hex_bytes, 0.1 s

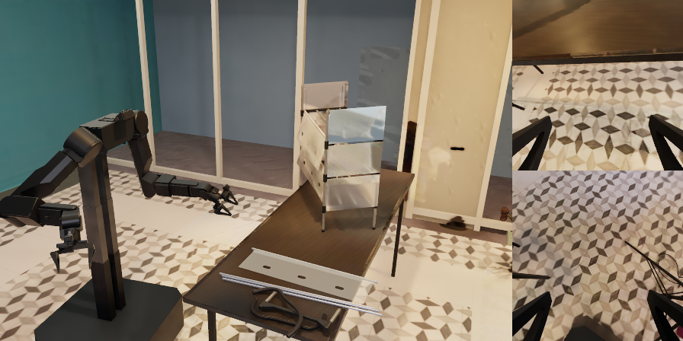R -651 882 1396, 18 79 -58, -96 0 -30, 99. L -121 987 2128, 83 53 -16, -29 18 -94, 99. Base. Camera 1046, 0 34 94, 100 0 0

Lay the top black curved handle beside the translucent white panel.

80080080080080080003980080080080080080002783C7F3813
